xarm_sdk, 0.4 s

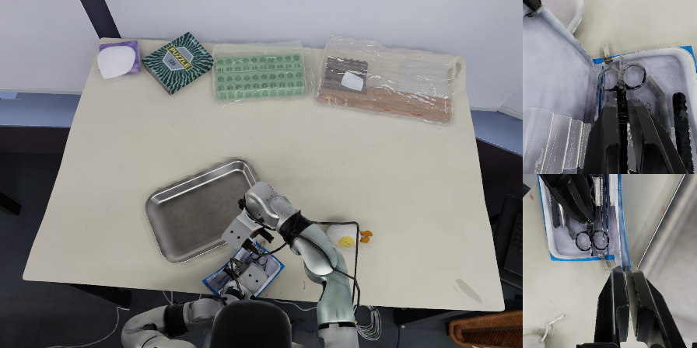R 298 29 83, -20 13 -97, 63 78 -3, 2. L 233 27 15, 74 -30 -60, -55 -79 -28, 8. Camera 20 -10 1072, 41 2 -91, 5 -100 0
right.set_servo_cartesian([298.2, 28.7, 83.1, -178.2, -13.8, 140.6])
right.set_gripper_position(21)
left.set_servo_cartesian([233.3, 26.7, 15.1, -155.1, -48.6, -54.1])
left.set_gripper_position(86)

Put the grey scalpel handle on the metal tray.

right.set_servo_cartesian([298.3, 28.9, 83.0, -178.2, -13.8, 140.6])
right.set_gripper_position(0)
left.set_servo_cartesian([208.5, 26.0, 64.2, -158.8, -50.1, -55.4])
left.set_gripper_position(0)
